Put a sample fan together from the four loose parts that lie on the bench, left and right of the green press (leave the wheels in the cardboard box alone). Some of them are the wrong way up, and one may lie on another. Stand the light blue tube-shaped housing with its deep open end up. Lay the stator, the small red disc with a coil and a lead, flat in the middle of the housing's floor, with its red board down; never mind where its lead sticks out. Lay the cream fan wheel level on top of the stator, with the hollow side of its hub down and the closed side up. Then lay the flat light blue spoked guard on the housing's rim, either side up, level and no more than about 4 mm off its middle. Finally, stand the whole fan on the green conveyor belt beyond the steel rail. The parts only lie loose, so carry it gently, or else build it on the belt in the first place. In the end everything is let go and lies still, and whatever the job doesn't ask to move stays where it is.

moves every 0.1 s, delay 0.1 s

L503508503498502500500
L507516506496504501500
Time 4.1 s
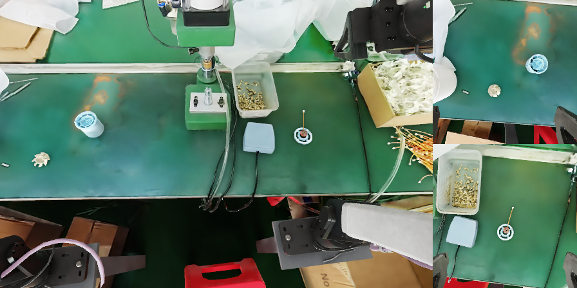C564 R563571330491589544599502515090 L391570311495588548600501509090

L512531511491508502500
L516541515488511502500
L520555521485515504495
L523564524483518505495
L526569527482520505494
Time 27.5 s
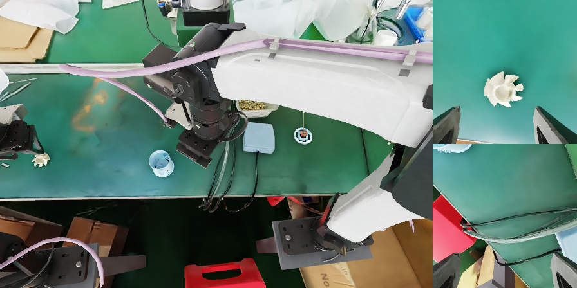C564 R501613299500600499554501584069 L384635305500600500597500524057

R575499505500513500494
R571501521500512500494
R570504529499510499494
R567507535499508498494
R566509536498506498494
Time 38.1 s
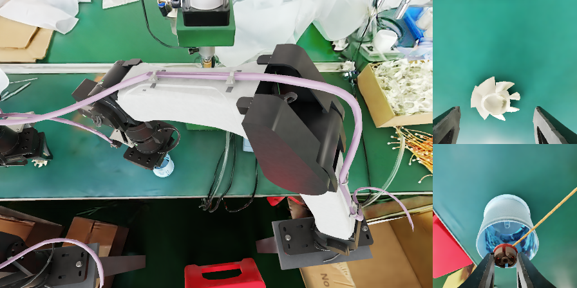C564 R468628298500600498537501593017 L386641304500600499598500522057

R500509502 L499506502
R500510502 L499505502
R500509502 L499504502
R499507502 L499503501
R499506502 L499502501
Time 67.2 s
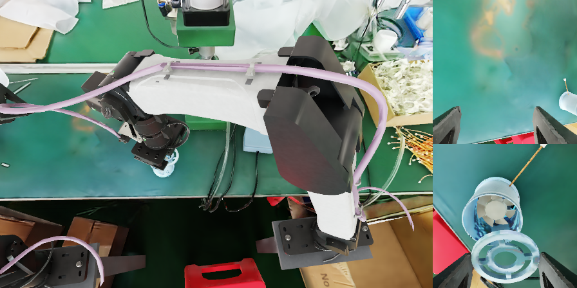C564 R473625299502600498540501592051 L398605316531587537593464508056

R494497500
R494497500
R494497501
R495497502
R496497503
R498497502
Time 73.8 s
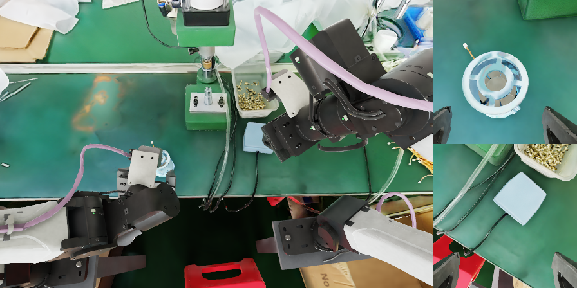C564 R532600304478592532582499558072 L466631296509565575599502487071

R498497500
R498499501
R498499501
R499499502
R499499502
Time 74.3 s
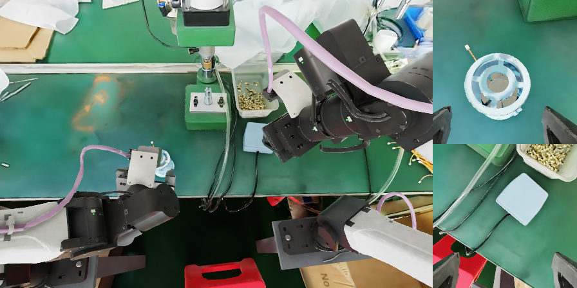C564 R532599303476592532581500558072 L466631296508565576599502488071

R499499502
hold
hold
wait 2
L501505506
L501508511
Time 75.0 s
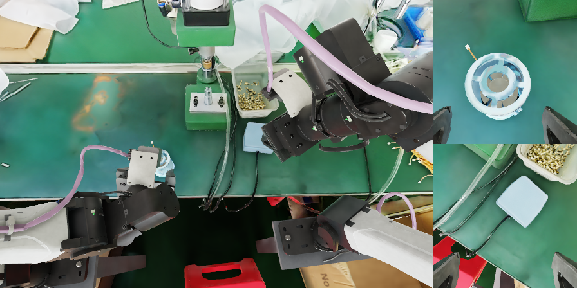C564 R532599304476591533581500558072 L466631296508564576599502488071

L502509513
L503509513
L505507512
L505507510
L504505508
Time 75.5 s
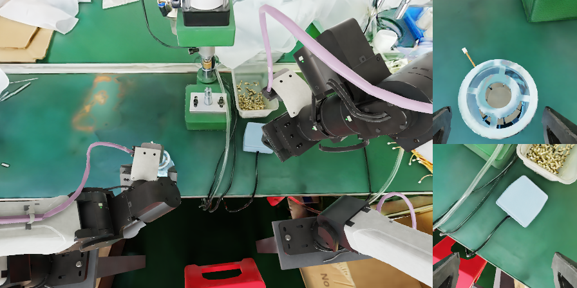C564 R532599304476591533581500558072 L466634299507564576599502488071

L504505508
L503505508
L502505507
L502504506499501500495
L502504505499501500495
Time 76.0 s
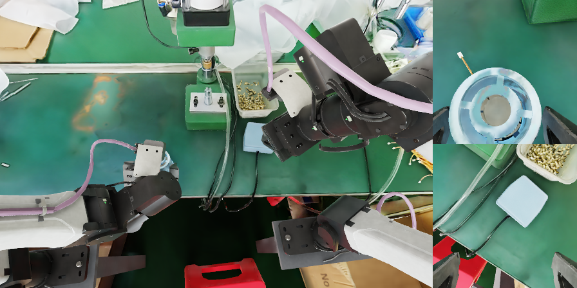C564 R532599304476591533581500558072 L467636302508564576599502488069

L502503504499501500495
L502502504
L502501503
L502501503
L502501503
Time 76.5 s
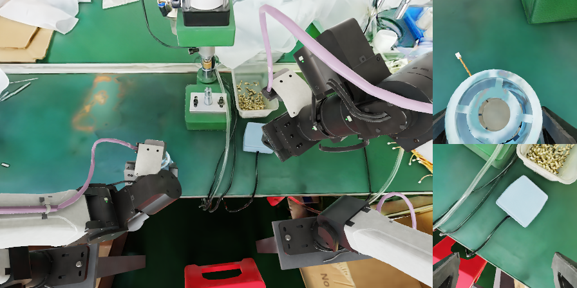C564 R532599304476591533581500558072 L467636302508564576599502488065

L501501503
L502501502
L502500501
L502499501
L502499501
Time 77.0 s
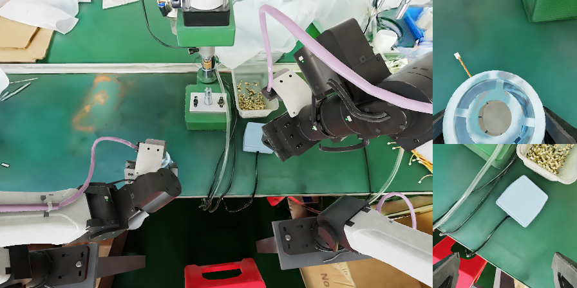C564 R532599304476591533581500558072 L467637303508565575599502487065

L502499501
L501498501
L501498501
L501498501
L501498501
L501498501
L501498501
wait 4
L500500500500500500495
L500499500500500500495
L500500500500500500495
L500500500500500500495
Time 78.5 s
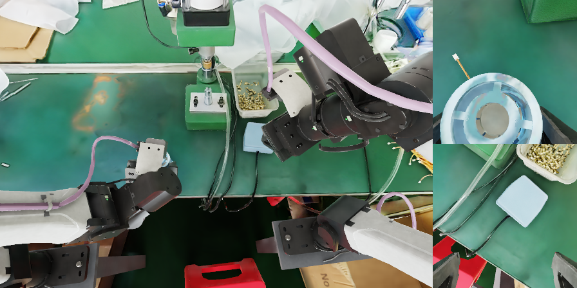C564 R532599304476591533581500558072 L467637303509565575599502487060

hold
hold
hold
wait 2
L500500500500500500495
L500500500500500500495
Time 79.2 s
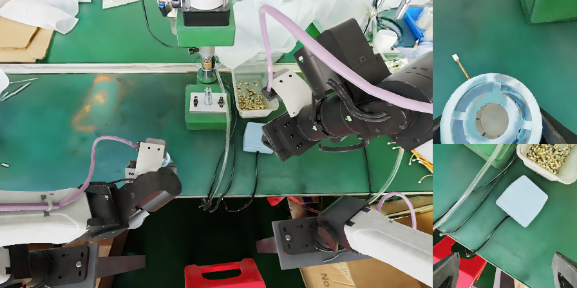C564 R532599304476591533581500558072 L467637303509565575599502487055

L500500500500500500495
L500500499500500500495
L500500499500500500495
L500500500500500500495
L500500500500500500508
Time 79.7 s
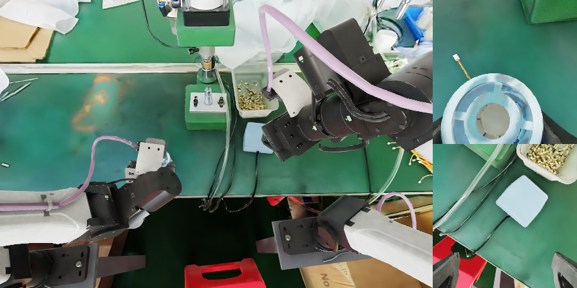C564 R532599304476591533581500558072 L467637303509565575599502487052

hold
L500497499
L500495500
L500488500
L500482500
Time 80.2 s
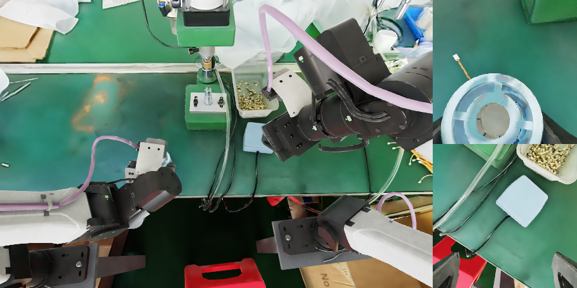C564 R532599304476591533581500558072 L467637303508565575599502487052

L497474507
L493470513
L484474523
L480478529
L483484527499502502500
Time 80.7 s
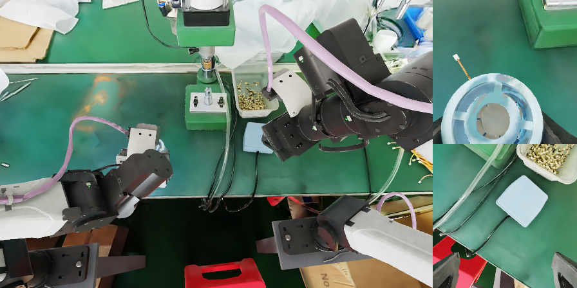C564 R532599304476591533581500558072 L464628308508565576599500490052

L485489529499504502500
L487491531500505501500
L486492534501505500500
L488490538502505498500
L491490540503506497500
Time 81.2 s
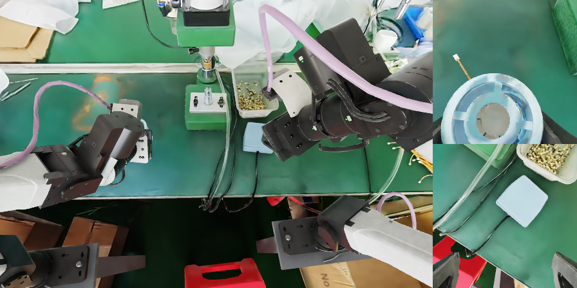C564 R532599304476591533581500558072 L452626320503567574600504492052

L492492541503506497500
L492494541503506498500
L492494542503506498500
L493492543504506498500
L493491545504506498500
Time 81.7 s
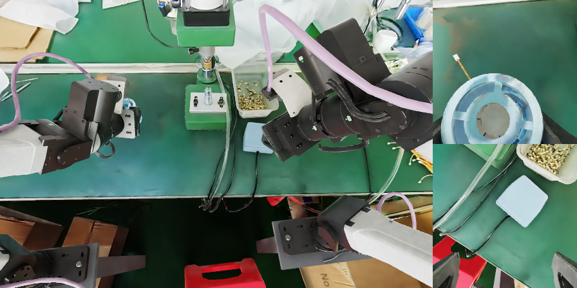C564 R532599304476591533581500558072 L443626335504568573600503492052

L494491546504506498500
L494492545504505498500
L494492545504505498500
L494493545504505498500
L494493545504505498500
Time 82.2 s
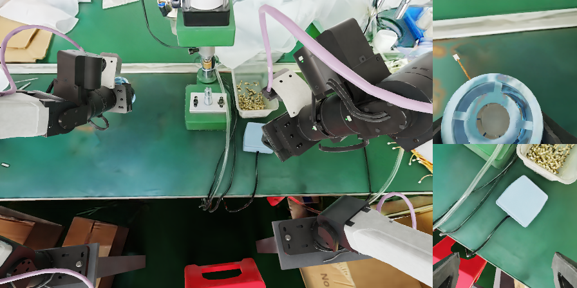C564 R532599304476591533581500558072 L437625351505568573600503491052

L493495546503504498500
L492496545502504499500
L492498543502504499500
L491499541501504499500
L491501541500504499500
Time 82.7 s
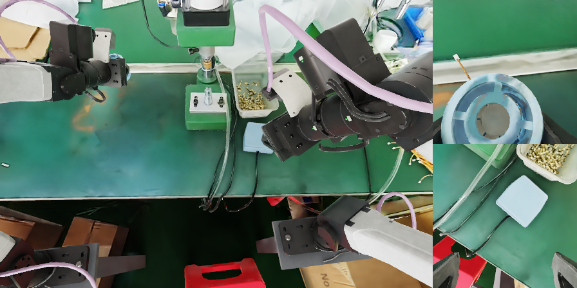C564 R532599304476591533581500558072 L430623371506565576600502490052

L491501540500504499500
L491501541500503499500
L490503540499503500500
L490503540499503500500
L490504539499503500500
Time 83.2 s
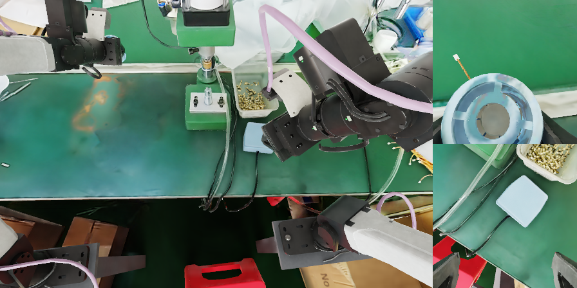C564 R532599304476591533581500558072 L425622386506565576600502490052

L489506539499503499500
L490507538499503499500
L489510538498503499500
L489513538498503499500
L493512527498503499500
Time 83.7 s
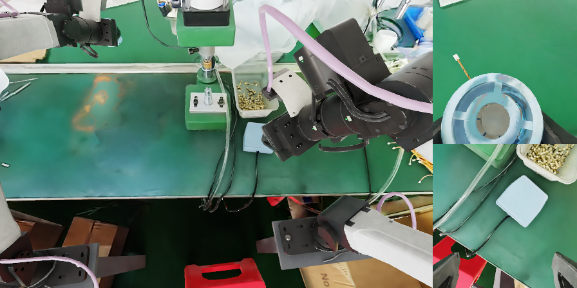C564 R532599304476591533581500558072 L419621403506564577600502490052

L496520518498503499500
L499526512497503499500
L501522511499503499500
L501520510499503499500
L500517509
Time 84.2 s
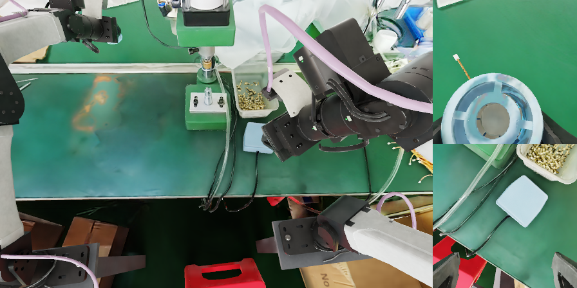C564 R532599304476591533581500558072 L416628410507566575599502490052

L500514510502502499500
L501515507502502499500
L501515505502502499500
L502514505502502499500
L502515505503502499500
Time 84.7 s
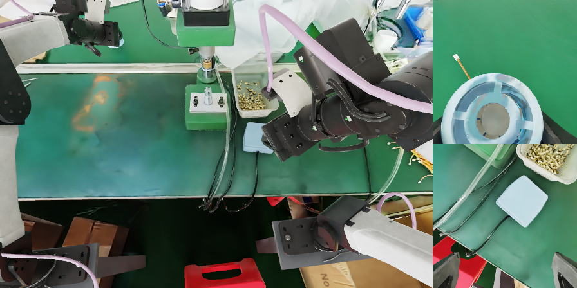C564 R532599304476591533581500558072 L416632411507567574599502489052

L502516505502502499500
L502516504502502499500
L502517503
L502516503
L502515503502502499500
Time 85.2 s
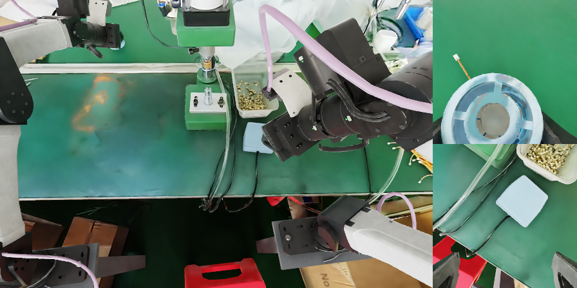C564 R532599304476591533581500558072 L416634412507567574599502489052

L502515502
L502515502
L502514501
L502513502
L502513502
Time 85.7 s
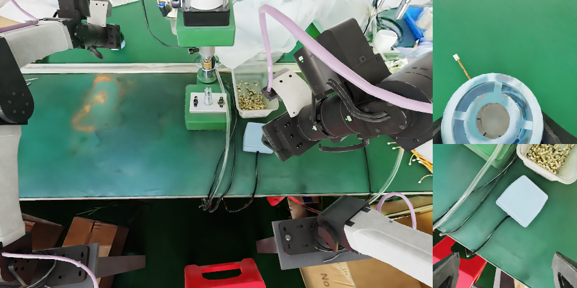C564 R532599304476591533581500558072 L416634412507566575599502489052

L502512502
L501512501
L501508500
L500503500
L500503500
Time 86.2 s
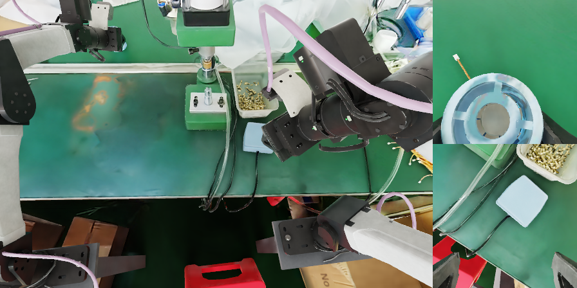C564 R532599304476591533581500558072 L416637413508565575599501488052

L500503499
L500503499
L500503499
L500503499
L500503499
L500502499
L500502499
L500502499
L500502499
L500503499
L500502499
L500502499
L500502499
L500502499
L500502499
L500502499
L500502499499500500521
L500502499499500500521
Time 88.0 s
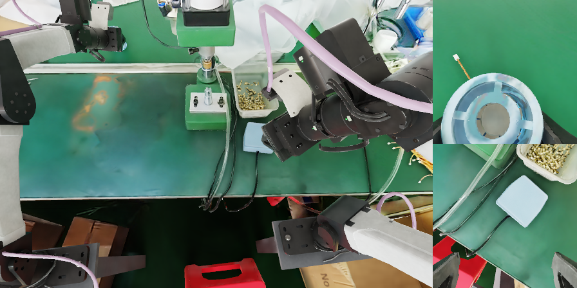C564 R532599304476591533581500558072 L416637413509565575599501488056

L500500499500500500512
L500494500
L500490502
L500488503
L500487503
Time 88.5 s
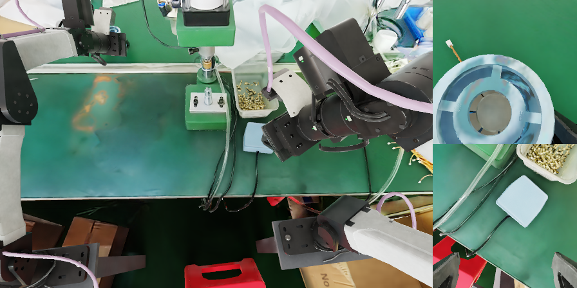C564 R532599304476591533581500558072 L416641412509567574599501487072

L500488503
L500484503
L500480503
L500471503
L500461503
L500448504
L500436505504500500500
L501437495505500500500
L503446483504500500500
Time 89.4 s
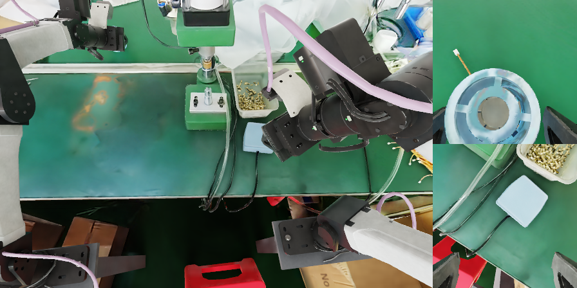C564 R532599304476591533581500558072 L416634412509568573599501487072

L503459472
L505469469
L506474475
L506475480504500500500
L505475489505500500500
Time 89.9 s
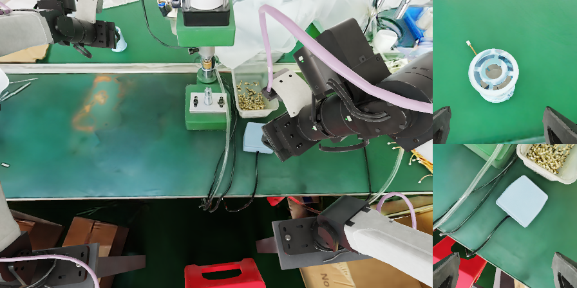C564 R532599304476591533581500558072 L416624399509569572599501487072

L505476493505499500500
L504479499505499500500
L504482500504499500500
L504484501504500500500
L504485501504500500500
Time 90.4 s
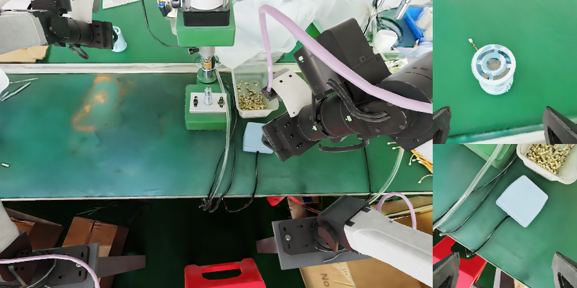C564 R532599304476591533581500558072 L416621397509568573599501487072

L504485501504500500500
L504485501504499500500
L504485502504499500500
L503488502
L502495501
hold
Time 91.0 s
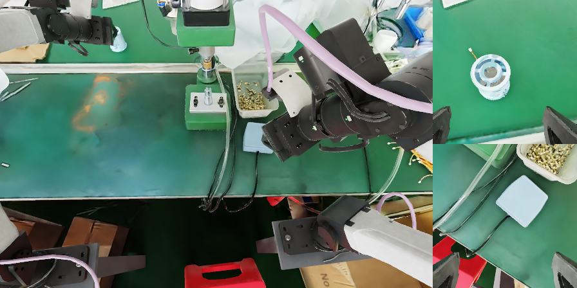C564 R532599304476591533581500558072 L417617398509565576599501487072

L498504499
L499504499
L499503499
L499503499
L500503499
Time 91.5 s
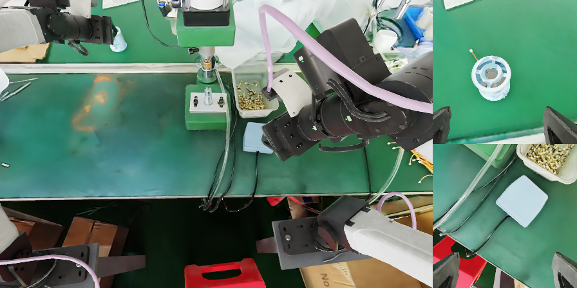C564 R532599304476591533581500558072 L417617398508565576599501488072

L500503499
L500503500
L500502500
L500502500
L500502500
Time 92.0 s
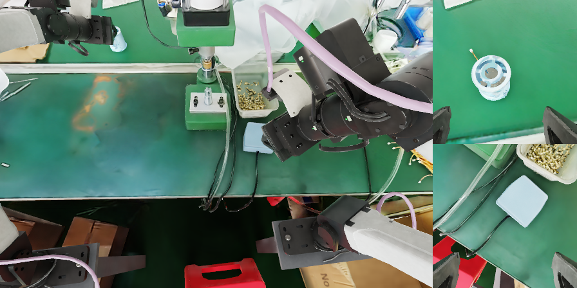C564 R532599304476591533581500558072 L417617398508565576599501488072

L500502500
L500502500
L499502500
L500502500
L500502500
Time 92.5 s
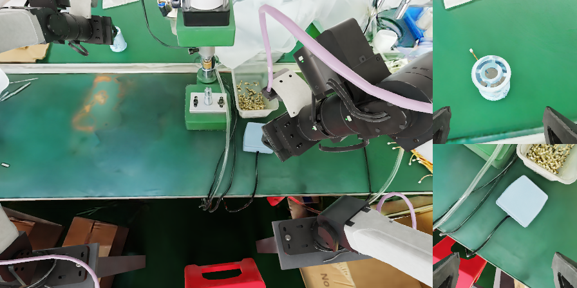C564 R532599304476591533581500558072 L417617398508565576599501488072

L500502500
done
